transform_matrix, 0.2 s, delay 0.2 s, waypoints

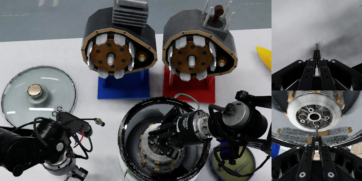R 365 28 136, 11 63 -77, -99 17 0, 10. L 291 253 34, -1 -1 -100, -44 -90 1, 4. Camera 96 67 902, 46 1 -89, 3 -100 0
right matrix: -0.128 -0.985 0.112 0.365 -0.760 0.170 0.628 0.028 -0.638 -0.004 -0.770 0.136; gripper: 0.010
left matrix: 0.897 -0.442 -0.014 0.291 -0.442 -0.897 -0.006 0.253 -0.010 0.012 -1.000 0.034; gripper: 0.004

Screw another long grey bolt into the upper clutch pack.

right matrix: -0.436 -0.829 0.350 0.358 -0.646 0.560 0.519 0.023 -0.626 0.000 -0.779 0.131; gripper: 0.000
left matrix: 0.994 -0.087 -0.069 0.303 -0.098 -0.979 -0.177 0.235 -0.052 0.183 -0.982 0.075; gripper: 0.000
